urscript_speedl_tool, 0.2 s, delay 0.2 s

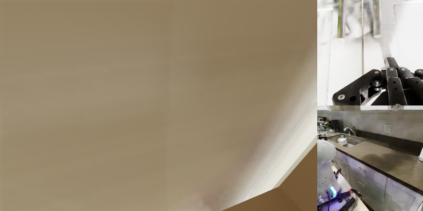R 198 377 1000, 79 58 20, -24 -1 97, 0. Camera 997, 0 58 82, 100 0 0

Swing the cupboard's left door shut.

speedl(in_tool([-0.002, 0.000, -0.001, 0.00, 0.00, 0.00]), a=5)
rq_move(254)
